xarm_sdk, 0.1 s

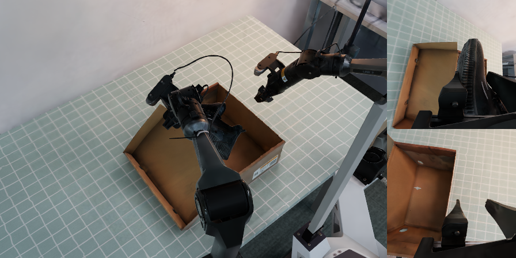R 333 -153 169, 48 10 -87, 19 -98 0, 58. L 378 134 247, 50 -31 -81, 11 -90 42, 61. Camera -192 521 1042, 49 -37 -79, -60 -80 0
right.set_servo_cartesian([332.9, -153.5, 169.1, -179.8, -29.3, 11.0])
right.set_gripper_position(487)
left.set_servo_cartesian([377.8, 134.3, 246.6, 152.8, -24.4, 19.1])
left.set_gripper_position(515)

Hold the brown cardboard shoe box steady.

right.set_servo_cartesian([346.0, -162.9, 170.1, -180.7, -29.9, 7.2])
right.set_gripper_position(496)
left.set_servo_cartesian([381.9, 111.6, 249.2, 151.7, -25.5, 18.0])
left.set_gripper_position(176)
